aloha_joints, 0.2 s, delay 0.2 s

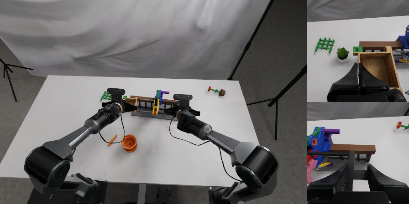R joints 28 96 -64 -52 40 81, 372 -95 192, 72 -1 -69, -3 -100 -2, 33. L joints -22 85 -52 38 24 -50, 380 190 201, 72 -5 -70, -6 -100 0, 3. Camera -98 10 910, 57 4 -82, 6 -100 0
[-0.392, 1.491, -0.915, 0.655, 0.412, -0.869, 0.03, 0.480, 1.667, -1.110, -0.902, 0.700, 1.409, 0.33]

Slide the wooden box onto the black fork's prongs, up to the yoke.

[-0.414, 1.498, -0.924, 0.676, 0.430, -0.905, 0.00, 0.480, 1.667, -1.110, -0.902, 0.700, 1.409, 0.19]
